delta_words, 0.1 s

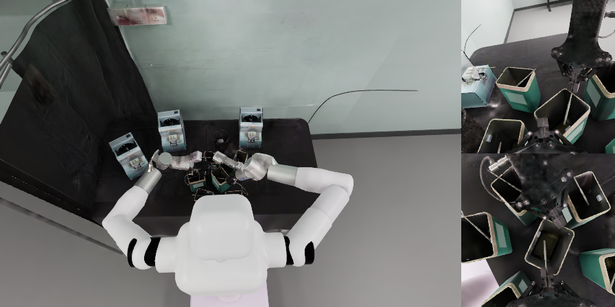R 1 1176 508, -42 88 21, 45 0 89, 2. L -66 1183 568, 90 43 7, 1 13 -99, 0. Camera 1319, 1 88 48, 100 -1 0

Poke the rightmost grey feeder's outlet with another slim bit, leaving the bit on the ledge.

R right 8 up 18 near 6 tipaway 0 close 2 L left 2 down 4 near 1 tipleft 1
